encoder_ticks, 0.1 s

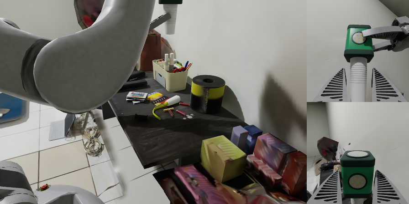R joints -27 -35 2 -125 45 -62 23, 637 -72 509, 69 68 -23, 71 -71 1, 95. L joints 25 16 50 -56 -49 -54 -26, 641 -52 412, 61 -60 51, -71 -70 4, 73. Camera 70 -648 514, 57 67 -48, 76 -65 0
1741,1647,2066,626,2558,1342,2310,95,2334,2226,2617,1413,1496,1439,1755,73

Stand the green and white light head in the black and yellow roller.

1744,1647,2063,631,2557,1346,2306,54,2398,2304,2624,1314,1548,1472,1847,113
